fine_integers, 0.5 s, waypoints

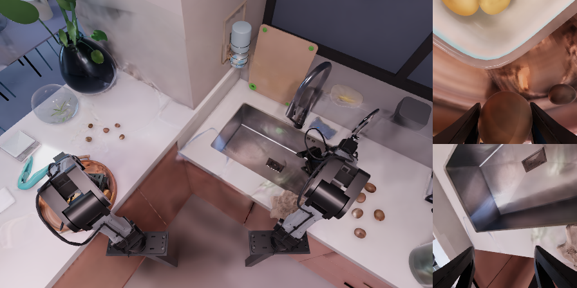R 305 -376 47, 50 35 -79, -71 -37 -60, 61. L 174 400 29, -1 -13 -99, 100 -5 0, 48. Camera -135 -20 968, 49 -1 -87, -1 -100 1
30455,-37646,4698,-21772,12807,-3580,6087,17412,39958,2898,22120,20944,-1479,4754

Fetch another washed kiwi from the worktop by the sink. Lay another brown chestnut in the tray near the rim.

23064,-45637,775,-23032,15832,-1340,6118,19224,41645,8760,22533,20787,-1239,6188
